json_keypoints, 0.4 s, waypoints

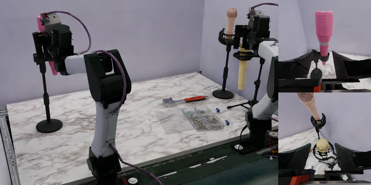R 281 -461 322, 87 -48 -5, -48 -88 1, 84. L 453 362 364, 98 8 19, 6 -99 11, 68. Camera -772 567 671, 83 -40 -39, -43 -90 0
{"right": {"points": [176.3, -402.5, 327.8, 306.3, -415.0, 321.1, 255.9, -506.1, 322.0]}, "left": {"points": [336.0, 352.6, 341.1, 455.9, 318.1, 368.7, 451.0, 405.4, 358.9]}}

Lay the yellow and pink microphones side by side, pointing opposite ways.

{"right": {"points": [189.0, -407.7, 313.1, 318.6, -420.3, 301.8, 268.5, -511.1, 303.8]}, "left": {"points": [354.3, 353.7, 342.1, 473.8, 317.2, 369.3, 470.1, 405.2, 359.6]}}
